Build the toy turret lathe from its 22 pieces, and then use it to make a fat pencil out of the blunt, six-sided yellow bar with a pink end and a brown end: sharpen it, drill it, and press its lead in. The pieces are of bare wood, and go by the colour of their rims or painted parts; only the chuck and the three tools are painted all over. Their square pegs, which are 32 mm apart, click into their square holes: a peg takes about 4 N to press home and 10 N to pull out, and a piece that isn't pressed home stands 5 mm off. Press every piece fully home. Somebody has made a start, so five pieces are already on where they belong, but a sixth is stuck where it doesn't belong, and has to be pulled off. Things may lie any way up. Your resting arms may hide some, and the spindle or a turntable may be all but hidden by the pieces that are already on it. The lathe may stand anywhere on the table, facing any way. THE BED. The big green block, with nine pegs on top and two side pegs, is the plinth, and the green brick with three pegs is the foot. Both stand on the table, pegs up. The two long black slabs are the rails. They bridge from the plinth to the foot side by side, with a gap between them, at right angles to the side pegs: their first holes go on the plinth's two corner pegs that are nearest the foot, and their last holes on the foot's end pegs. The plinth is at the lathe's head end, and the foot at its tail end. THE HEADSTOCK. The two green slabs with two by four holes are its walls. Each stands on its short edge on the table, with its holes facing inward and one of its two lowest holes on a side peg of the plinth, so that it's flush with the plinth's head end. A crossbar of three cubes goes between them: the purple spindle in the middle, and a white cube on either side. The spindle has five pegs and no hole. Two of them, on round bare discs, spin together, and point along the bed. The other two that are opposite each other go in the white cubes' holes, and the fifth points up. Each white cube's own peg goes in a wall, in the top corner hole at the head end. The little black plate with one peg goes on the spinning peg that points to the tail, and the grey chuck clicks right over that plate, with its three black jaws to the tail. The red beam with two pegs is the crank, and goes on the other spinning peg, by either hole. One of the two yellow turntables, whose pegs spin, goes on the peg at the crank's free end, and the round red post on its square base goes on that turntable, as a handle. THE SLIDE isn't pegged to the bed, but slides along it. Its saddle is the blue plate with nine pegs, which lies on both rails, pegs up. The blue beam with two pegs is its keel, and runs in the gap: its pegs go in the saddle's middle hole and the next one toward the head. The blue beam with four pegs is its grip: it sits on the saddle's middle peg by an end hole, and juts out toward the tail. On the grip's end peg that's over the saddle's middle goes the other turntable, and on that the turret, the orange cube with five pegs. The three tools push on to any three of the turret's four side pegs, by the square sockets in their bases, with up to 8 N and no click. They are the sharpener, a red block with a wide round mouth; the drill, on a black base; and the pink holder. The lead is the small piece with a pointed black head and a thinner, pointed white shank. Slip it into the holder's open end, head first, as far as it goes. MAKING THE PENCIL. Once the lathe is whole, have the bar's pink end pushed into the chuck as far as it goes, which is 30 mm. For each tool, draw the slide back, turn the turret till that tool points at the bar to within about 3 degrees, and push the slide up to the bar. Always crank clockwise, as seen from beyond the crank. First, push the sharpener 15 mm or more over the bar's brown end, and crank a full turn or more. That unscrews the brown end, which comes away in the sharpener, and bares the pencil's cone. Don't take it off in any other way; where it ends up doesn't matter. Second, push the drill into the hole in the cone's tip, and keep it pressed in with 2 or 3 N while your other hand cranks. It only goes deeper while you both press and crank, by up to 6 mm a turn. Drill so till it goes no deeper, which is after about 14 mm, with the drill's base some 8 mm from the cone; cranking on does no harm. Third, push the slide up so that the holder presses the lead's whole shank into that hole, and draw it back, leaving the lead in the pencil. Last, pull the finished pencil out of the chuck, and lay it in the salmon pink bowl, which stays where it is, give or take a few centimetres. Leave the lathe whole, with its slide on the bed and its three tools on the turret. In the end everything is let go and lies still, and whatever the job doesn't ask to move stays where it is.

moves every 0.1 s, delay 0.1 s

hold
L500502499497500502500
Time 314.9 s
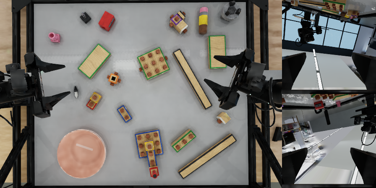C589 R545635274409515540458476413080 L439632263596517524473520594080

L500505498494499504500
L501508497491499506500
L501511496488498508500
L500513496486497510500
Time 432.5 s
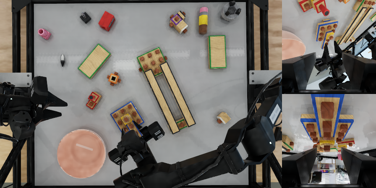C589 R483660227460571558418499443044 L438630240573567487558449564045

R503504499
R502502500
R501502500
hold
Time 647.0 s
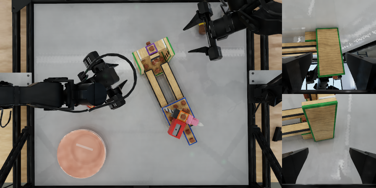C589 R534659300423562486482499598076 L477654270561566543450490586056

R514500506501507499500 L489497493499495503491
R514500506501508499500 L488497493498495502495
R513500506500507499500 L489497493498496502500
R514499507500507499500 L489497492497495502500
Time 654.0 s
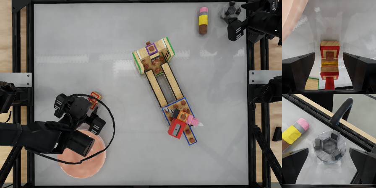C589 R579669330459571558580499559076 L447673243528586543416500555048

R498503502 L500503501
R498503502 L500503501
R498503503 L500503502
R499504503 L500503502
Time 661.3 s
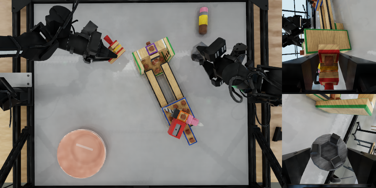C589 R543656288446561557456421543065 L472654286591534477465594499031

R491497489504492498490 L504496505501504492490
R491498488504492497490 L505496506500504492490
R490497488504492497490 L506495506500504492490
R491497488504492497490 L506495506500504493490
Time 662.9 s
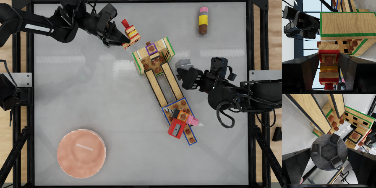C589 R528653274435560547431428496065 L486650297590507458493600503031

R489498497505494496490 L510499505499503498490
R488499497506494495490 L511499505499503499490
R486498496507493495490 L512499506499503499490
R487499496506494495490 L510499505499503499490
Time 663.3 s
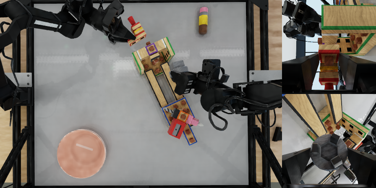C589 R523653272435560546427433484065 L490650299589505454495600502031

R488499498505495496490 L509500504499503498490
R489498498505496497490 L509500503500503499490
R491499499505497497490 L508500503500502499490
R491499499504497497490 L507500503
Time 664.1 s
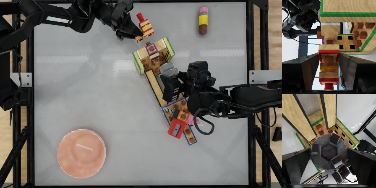C589 R516652271435560547424442470065 L496650302586502449498600501031

R496499500502498499490 L503500500
R496499501 L503500500499501500490
R496500501501499499490 L504501500
R496500501502499499490 L504501499
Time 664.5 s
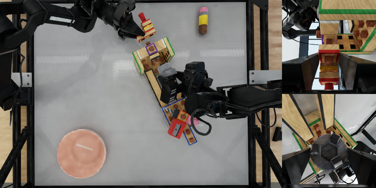C589 R514652271435560547424443468065 L497650302585502448498600500031

R495500501502499498490 L504500499500501499490
R495500502 L503500500
R495499502501499499490 L503500499500502500490
R496500501502498499490 L504500499
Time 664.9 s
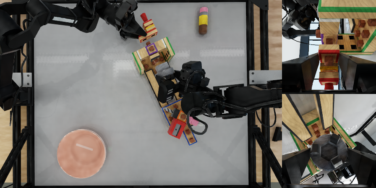C589 R512652272436560547423446466065 L498650302585501447498600499031

R495499501 L504500499
R496500501501499499490 L503500500500501499490
R496500502501499499490 L503500500
R497500501 L503500500
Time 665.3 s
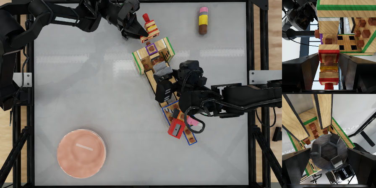C589 R511652272435560547424447463065 L500650301584501446499600499031

hold
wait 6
R500500501 L500500498
R499500502 L501501496500500501490
R499500501 L500500496
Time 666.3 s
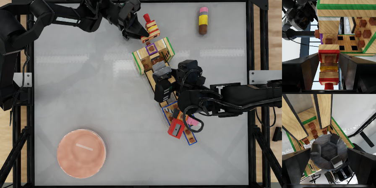C589 R510652273435560547424447462065 L500651301584501445498600499031

R498500503 L500500497
R498499503 L501500498
R498499504
R498500504 L501500498
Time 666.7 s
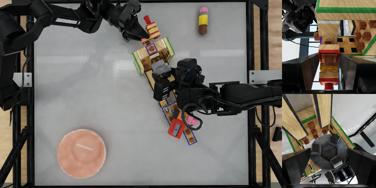C589 R510652274435560547424447463065 L501651300584501445498600500031

R498500504
R498500504 L501500498
R499500503 L501500498
R499500502 L501500498
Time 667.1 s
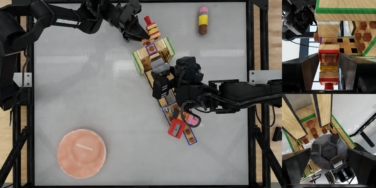C589 R509652275435560547424447463065 L501651299584501445498600500031

R499499502 L500500498
R499499502 L500499498
L500500498
L500500497
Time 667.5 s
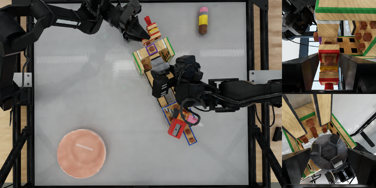C589 R509652276435560547424447463065 L501651299584501446498600500031

L501500498
hold
hold
L500500498
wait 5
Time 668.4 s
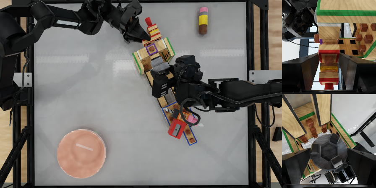C589 R509652276435560547424447462065 L501650298584501445498600500031

hold
L500500501499500502490
R499500501 L500499500499500503490
R499500501 L500499499501500499490
R499501502 L501499498502500496490
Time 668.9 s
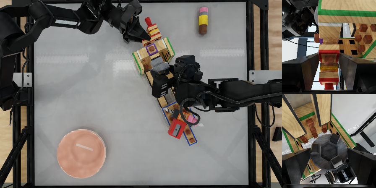C589 R508652276435560547424447463065 L501650298584502445497600500031

R498500503 L501499497500500499490
R499500505 L501500496499501503490
R499499504 L501500498
R499499504 L501499497500500500490
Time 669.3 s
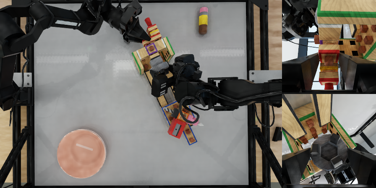C589 R508652276435561546424447462065 L501650298583503445497600500031

R498499506 L501499496500500498490
R499499505 L502499496
R499499505 L502499496
R498499506 L502499495
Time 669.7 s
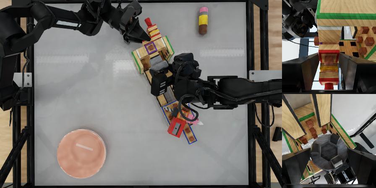C589 R507652277435561545424447462065 L501650298584501446498600499031

R499499506 L502499494
R499498508 L502500494
R499497508 L502499493
R500500500500500500490 L500500500500500500490
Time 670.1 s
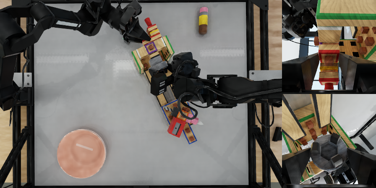C589 R507653277435562544424447461065 L501650298585501447498600499031

R500500500 L500500500
R500499503
R500499503 L501500498
R500499503 L501500498
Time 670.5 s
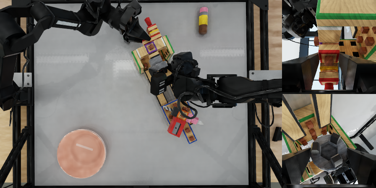C589 R507653277435562544424447461065 L501650298584501446498600499031

R500499502 L501500498
R500499502 L501499498
R501498502499500500490 L500500498
R502498502 L500500498
R502497501 L501500498
R502498502 L501499498
R501499502
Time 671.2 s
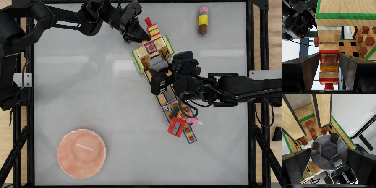C589 R508652277435562543424447462065 L501650298584501446498600499031

R500498503
R500498504
R500498504
R499498504
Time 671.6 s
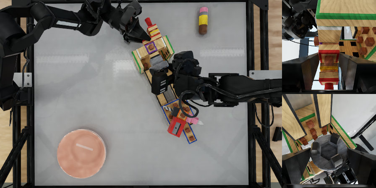C589 R508652277435563542424447462065 L501650298584501446498600499031

R499497504
R500498503
R500498503 L500500497
R500498503 L500500497
R500498503 L501500498
R500498503
R500498503 L500500498
R500498503 L501499498
R500498503 L501500498
R500498503 L500499497
R500498501501501499490 L500500499
R501499499501501498490 L500500501500499500490
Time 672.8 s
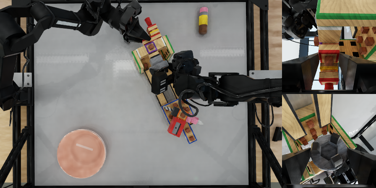C589 R508652277435563543424448461065 L501650298585501447498600499031

R501499500501500498490 L501499502
hold
hold
hold
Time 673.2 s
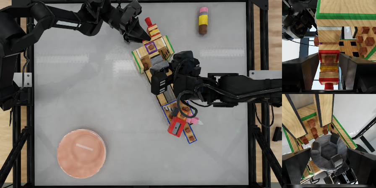C589 R508652277436564543423450461065 L501650298585501447498600499031

hold
R500499502
R499499502
R499499503
R500498503501501500490
R500499502
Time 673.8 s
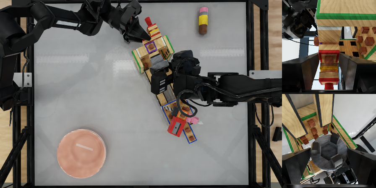C589 R508652278437564543423450461065 L501650299585501447498600499031

hold
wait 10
R500500499499500500490 L500500500
R500501497 L500501501
R501501496498499500490 L499501503500499500490
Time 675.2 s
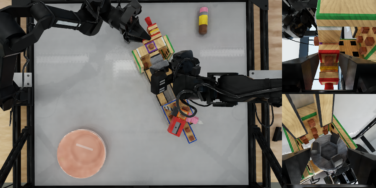C589 R508652278437564544423450461065 L502650298585501447498600499031

R501501497 L499501503
R501501499 L500500502
hold
R500502499
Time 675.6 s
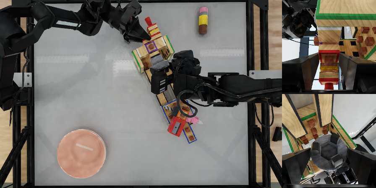C589 R508652278436564543423449461065 L502650298585501447498600499031

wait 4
R501501500500500499490 L499500500
R500500501
L499500499
R500500502501501499490
hold
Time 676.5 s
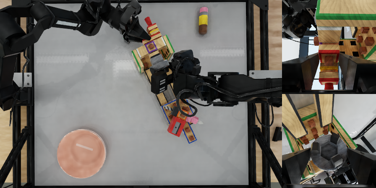C589 R508652278437565543422450462065 L501650299585501448498600499031

L500500499
R499500501 L500500499500501500490
R499499501
R500499502 L500499499
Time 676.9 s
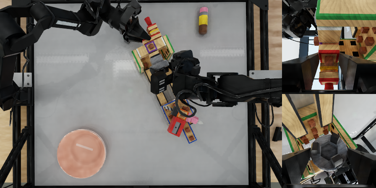C589 R508652278437565543422450462065 L501650299585501447498600499031

R500498502
R501500502 L500501499
R501499502 L500500498
R500500502 L501500498
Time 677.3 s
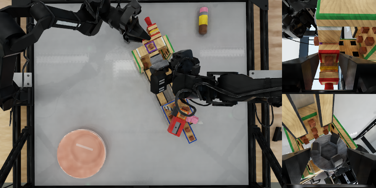C589 R508652278437565543422450461065 L501650299585501448498600499031

R500500502 L501500497
R500499503501501501490 L500500497500501500490
R500499504 L500501496
R500499503 L501501497
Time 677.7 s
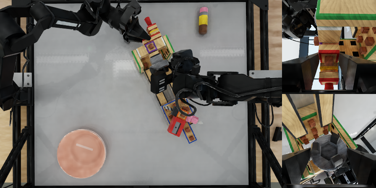C589 R508652278437565543423450461065 L501650299585501448498600499031

R500499502 L501500498
R500499502 L501500498
R500499502 L500500498
R500499503 L500500498
R500499503 L501500497
R500499502 L501500497
R500499502 L501500497
R500499502 L500500498
R500498503500500502490 L500500497
R500498503499499504490 L501500496
R500499504502501499490 L501501496
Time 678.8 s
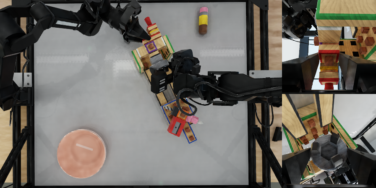C589 R508652278435564541424448461065 L501650298585501448498600499031

R500499504505503494490 L501501496500502500490
R499498503502504498490 L500501496
R499498502497503505490 L500501497
R500498503497501502490 L500502497
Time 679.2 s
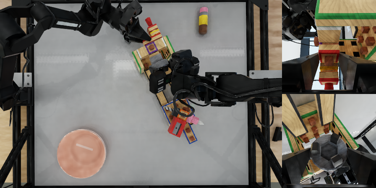C589 R508652279437564544422450462065 L502650298585501447499600500031

R501497504500499497490 L500501497
R500497505502500498490 L500501497
R499499506502501501490 L500501498
R499499505 L500501498
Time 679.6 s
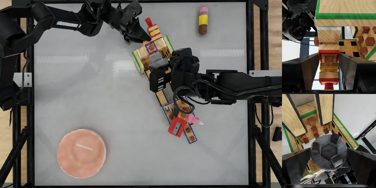C589 R507652279438565543422451462065 L502650298585501447499600500031

R499498506 L500501497
R499498507 L500501496
R499498506 L500501496
R499498506 L500501497
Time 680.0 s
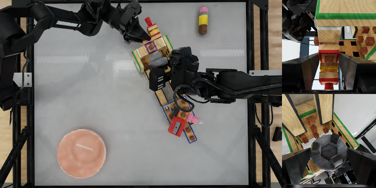C589 R507652280437565543422450462065 L501650298585501447499600500031

R499497508 L501501497
R499497507 L501501496
R498498507 L501500496
R498498507 L501501495
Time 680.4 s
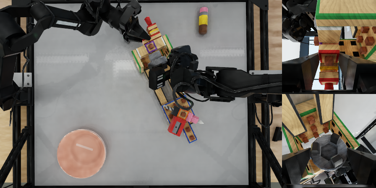C589 R507652281437565543422450462065 L501650299585501447499600500031

R499497506 L501501495
R499497505 L501501494
R499498505 L501501494
R499498504 L501501494
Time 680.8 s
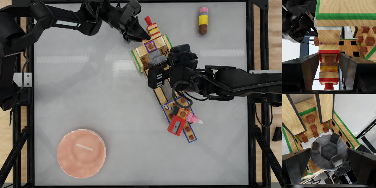C589 R506652282437565543422450462065 L501650299585501448499600500031

R500498504 L501501494
R500498504 L501501494
R500498504 L501501495
R500498503 L501501495
R500498503 L501501495
R500498503 L501501495
R500499503 L501501497
R500500501 L501501499499500501490
R500500500500500500490 L500501500
R500500500 L500501501500499500490
R500501499499499499490 L500501502
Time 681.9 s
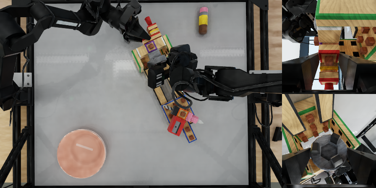C589 R506652282437565543422450462065 L501650299585501447499600500031

R500502499 L500501502
R500501500500500499515 L500501502
R500501499500500500515
R500501500500500500513
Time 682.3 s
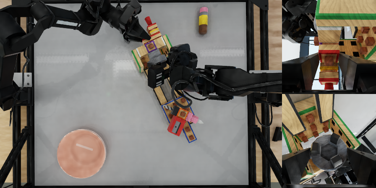C589 R506652282438565543422451462077 L501650299585501447499600500031

hold
hold
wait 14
R508493495
R514485490
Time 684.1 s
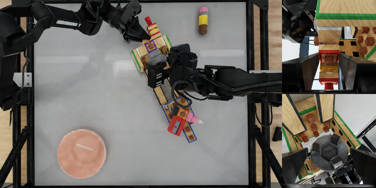C589 R507652282438565543422451462078 L501650299585501447499600499031

R520475495501502498494
R523468504501504496494
R525461515501507494473
R525461522501508492477
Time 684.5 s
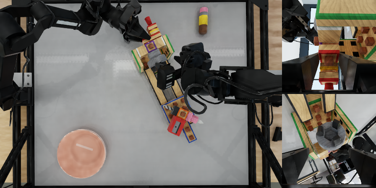C589 R516640282443568547418455465064 L501650299585501447499600499031

R529461524502508492486
R532462522502508492500
R519477512501505496500
R506492504
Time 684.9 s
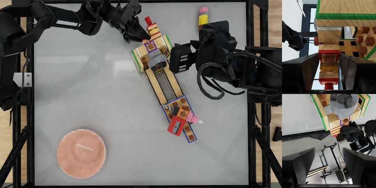C589 R526626291456571554410464473051 L501650299585501447499600499031

hold
hold
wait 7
R503509508500502497500
R512532528499507491500
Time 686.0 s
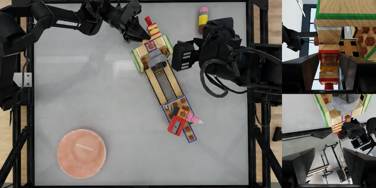C589 R526626292456572554410465474051 L501650299585501447499600499031

R529561549497512482500
R547579559494516478500
R561581554492516478500
R562569539492514481500
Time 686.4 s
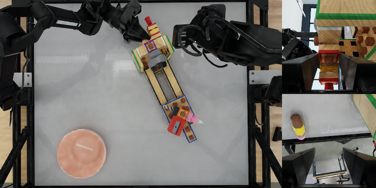C589 R546658315492584554400493497051 L501650299585501447499600499031

R544544521494509488500
R519519507497504495500
R503503501
R499500500
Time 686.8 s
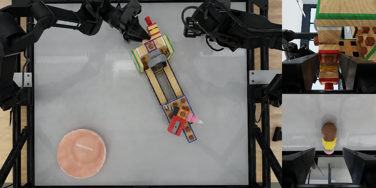C589 R554666319502586551400500503051 L501650299585501447499600499031

hold
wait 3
R500504503
R501508505500501500500
R501510506
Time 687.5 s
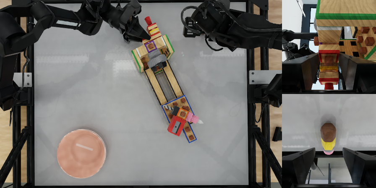C589 R554667320502586551400500503051 L501650299585501447499600499031

R501509505500502500500
R501507504
R501507503
R501507504
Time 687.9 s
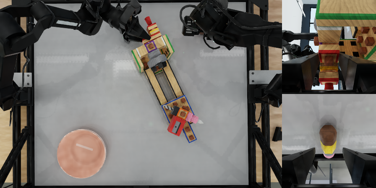C589 R555670321503586551400500505051 L501650299585501447499600499031

R501506504
R500505503
R500506502
R501505503
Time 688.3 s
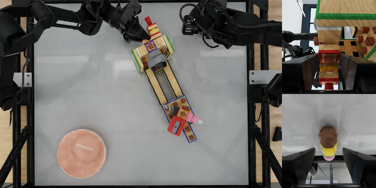C589 R555672323503586551400500505051 L501650299585501447499600499031

R501504502
R500503502
R500504502
R501504502
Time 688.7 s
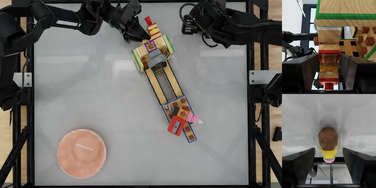C589 R555674324503586551400500505051 L501650299585501447499600499031

R501505502
R501504502
R500504502
R501504502
